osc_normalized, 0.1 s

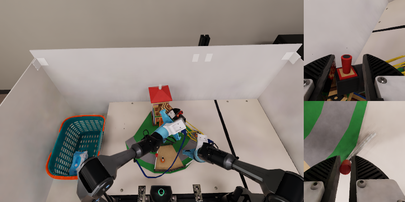R 211 -162 53, 26 -7 -96, -24 -97 0, 15. L 368 -75 222, 73 -64 -24, -62 -48 -63, 39. Camera -80 70 905, 63 0 -78, -2 -100 -1

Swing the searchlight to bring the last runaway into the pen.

[-0.001, -0.002, 0.000, 0.000, 0.000, 0.000, 0.73, 0.034, -0.023, -0.005, 0.006, -0.039, 0.037, 0.13]
